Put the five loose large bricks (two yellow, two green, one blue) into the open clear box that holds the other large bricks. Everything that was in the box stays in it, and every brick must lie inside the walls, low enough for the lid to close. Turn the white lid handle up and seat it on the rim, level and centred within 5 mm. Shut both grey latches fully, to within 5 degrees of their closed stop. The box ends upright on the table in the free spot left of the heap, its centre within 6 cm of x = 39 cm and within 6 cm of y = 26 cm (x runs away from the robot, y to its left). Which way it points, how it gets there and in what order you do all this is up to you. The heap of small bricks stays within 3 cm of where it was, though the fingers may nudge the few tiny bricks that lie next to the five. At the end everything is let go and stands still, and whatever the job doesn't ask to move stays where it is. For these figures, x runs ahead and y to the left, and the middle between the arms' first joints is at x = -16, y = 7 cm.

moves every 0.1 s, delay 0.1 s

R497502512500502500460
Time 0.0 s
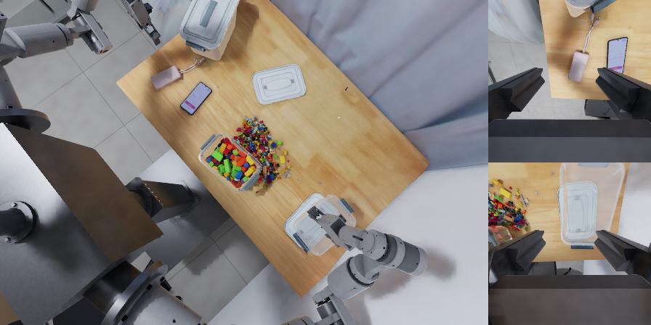C583 R571714221501600498564498423074e563679172 L409715404497600502568504426076e363682398

R492506524500505500460 L501499503
R486509542500508500468 L501499503
R483512556500510501487e493500544 L500499502
R481512562500511501500e492497546 L501499502
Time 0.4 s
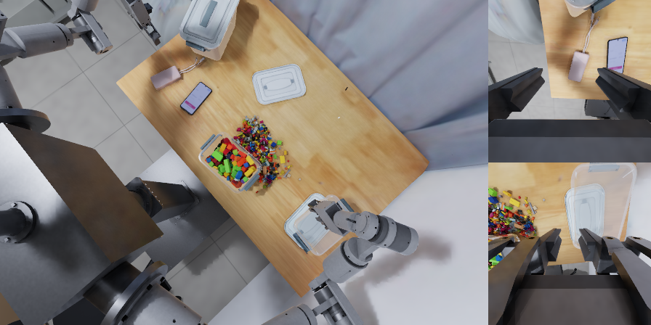C583 R567716234500600499557499418028e560680182 L409715404497600502567504426076e363682397

R481512561500510500500 L501499502
R481511562500510500500
R481511562500511500500
R481512561500511499500
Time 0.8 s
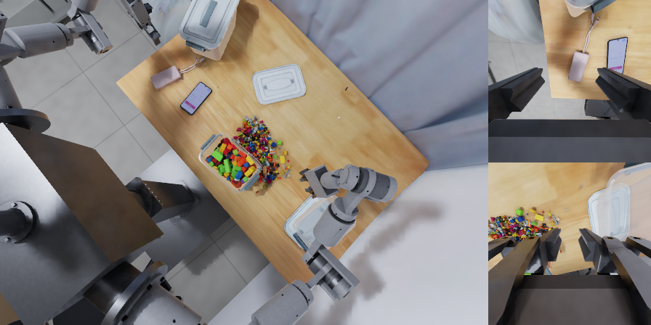C583 R561720260499600499542499409028e555678203 L409715404497600502568504426076e363682398

R481512561500511500500
R481515560500511500500
R481517559500511499500
R482528554500512499500
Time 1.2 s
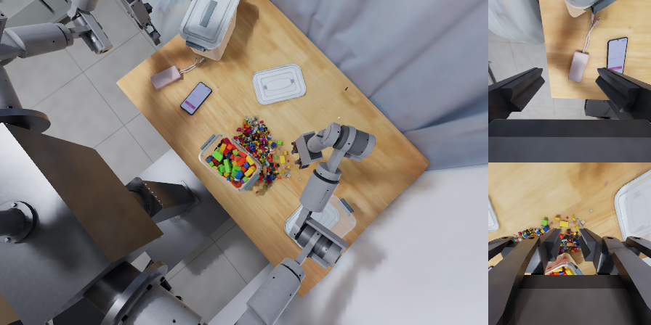C583 R553725287499600500525500403028e545674222 L409715404497600502568504426076e363682398

R484539549500513500500
R486551536500513500500
R491557526500512500500
R493557518500510500500
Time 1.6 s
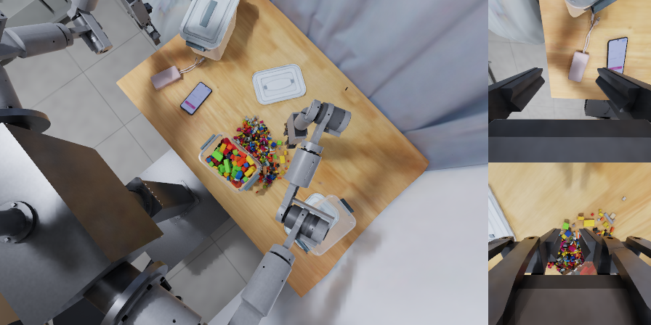C583 R548742306499600501506501400028e534670234 L409715404497600502568504426076e363682398

R494555511500510499500e479501510
R497539508500507499500e484499509
R497526504500504500500
R498514501
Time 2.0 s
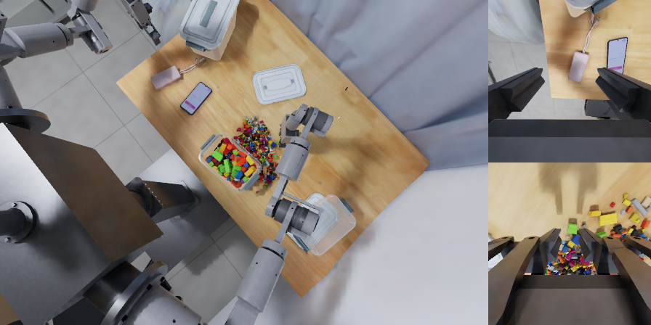C583 R546762311499600501494501400028e527671238 L409715404497600502568504426076e363682398

R499504500
R500503498
R500503498
R499503499
R499503499
R500502499
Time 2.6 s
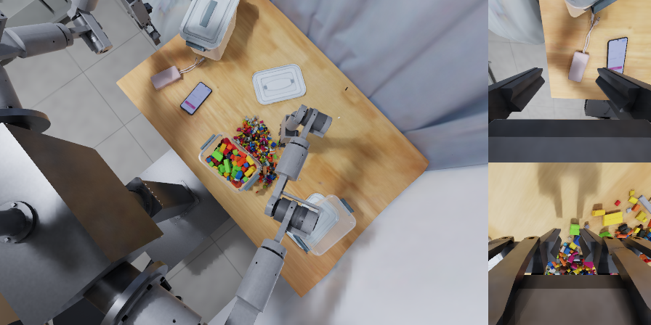C583 R546764311499600501492501400028e527670238 L409715404497600502568504426076e363682398

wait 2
R500504498499501499500
R501508496
R501510495500502500500
R501511495500503500500
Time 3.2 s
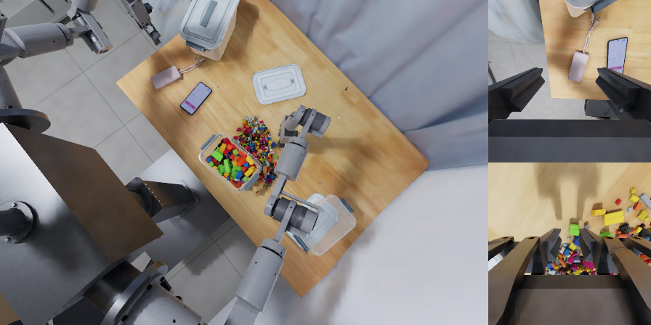C583 R546765311500600500490500400028e526670238 L409715404497600502568504426076e363682398

R500513495
R501513497500501500500
R501513499
R500511500
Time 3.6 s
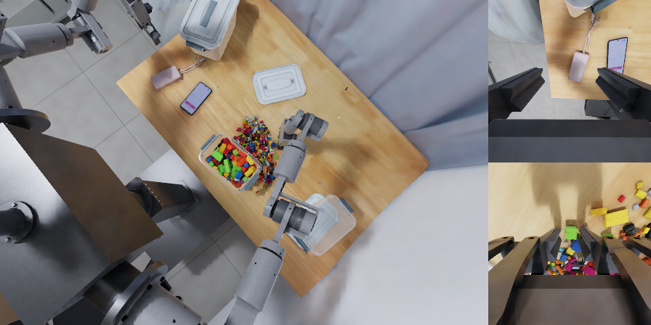C583 R546771309500600500488500401028e526672237 L409715404497600502568504426076e363682398

R500506499
hold
hold
hold
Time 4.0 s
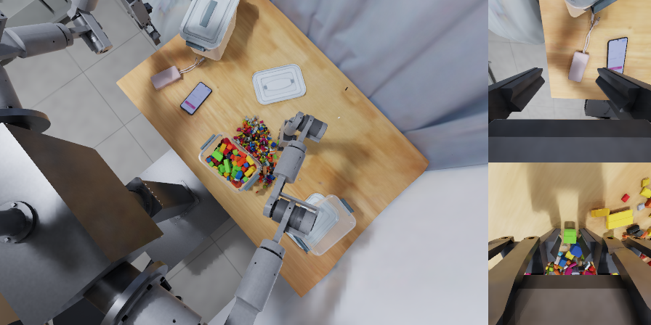C583 R547773309500600500487500401028e526672238 L409715404497600502568504426076e363682398

R500500500500500500479
R499500499500500500479
R499500500500500500486
R500500500500500500491
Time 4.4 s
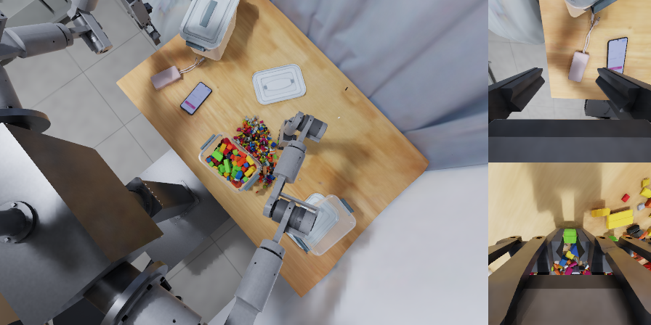C583 R546773309500600500487500401018e526672237 L409715404497600502568504426076e363682398

R500488500500500500491
R500476500500500500490
R492460498500493500490
R486448495500487500490
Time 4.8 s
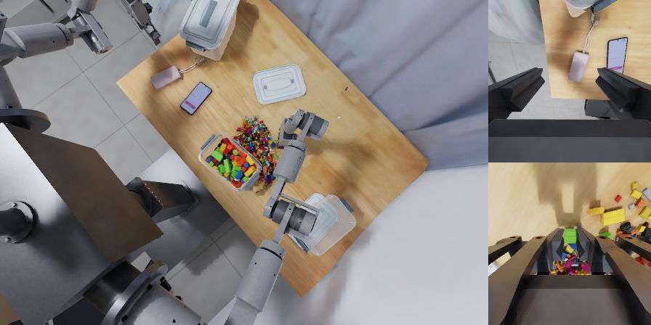C583 R545765309500600500490500401018e526673236 L409715404497600502568504426076e363682398

R481445493500483500490
R478446492500481500490
R468455488500481500490
R458462485500480500490e484509500
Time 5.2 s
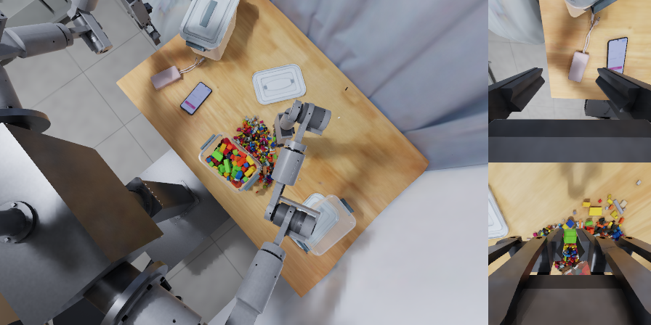C583 R537742306500600501516501401018e526675234 L409715404497600502568504426076e363682398

R450479482500482500490e476515497
R442494480499484500490
R442499481500485500490
R441503480500486501490
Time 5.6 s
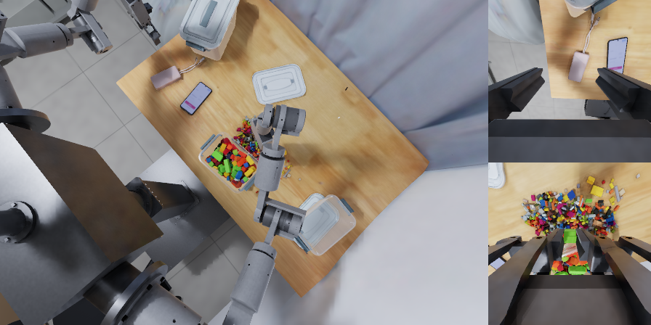C583 R515734299500600500541500409018e518681232 L409715404497600502568504426076e363682398

R442504480500486500490
R441504480500486500490
R440504479499486500490
R441503480499486500490
